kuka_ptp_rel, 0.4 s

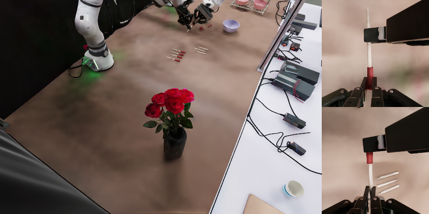R joints 38 29 24 -110 -65 136 17, 392 23 122, 54 1 -84, 84 1 54, 5. L joints 2 46 -49 -95 7 107 43, 400 105 121, -55 -10 -83, -83 0 55, 12. Camera 847 -1140 869, -29 48 -83, 86 51 0

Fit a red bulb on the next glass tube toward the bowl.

R: PTP_REL {A1 0.03, A2 0.13, A3 -0.04, A4 0.10, A5 -0.01, A6 0.09, A7 0.05}
R: GRIP(0.1)
L: PTP_REL {A1 -2.35, A2 1.71, A3 0.42, A4 2.95, A5 0.40, A6 -0.64, A7 -1.14}
L: GRIP(0.0)
